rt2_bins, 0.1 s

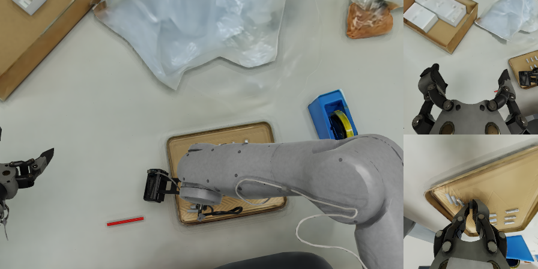R 352 12 15, 0 1 -100, 95 -30 0, 6. L 457 340 262, 78 -22 -59, -28 -96 -1, 121. Camera 192 43 1201, 24 -4 -97, -16 -99 0

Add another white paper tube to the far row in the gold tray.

0 128 128 131 127 129 128 253 128 128 128 128 128 128 0
